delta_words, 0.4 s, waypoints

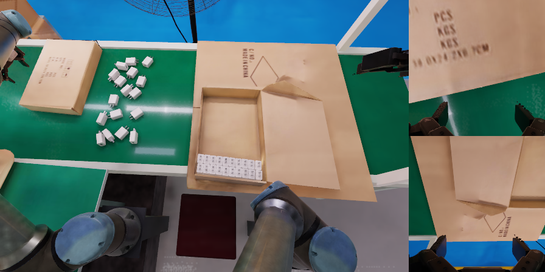R 367 351 287, 0 87 49, -100 -2 5, 88. L -815 686 569, -15 99 2, -28 -2 -96, 88. Camera 778, -2 93 37, 100 2 0

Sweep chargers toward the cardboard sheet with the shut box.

L left 13 down 5 away 28 tipaway 1 ccw 14 tipleft 1
